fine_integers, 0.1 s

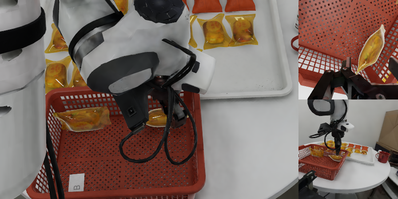R 481 -37 101, 20 11 -97, 78 58 23, 67. Camera -97 -209 855, 61 21 -76, 19 -97 -12
48104,-3670,10063,13440,26777,2856,6750

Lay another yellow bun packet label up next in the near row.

48043,-2897,10048,14245,26471,3233,6712
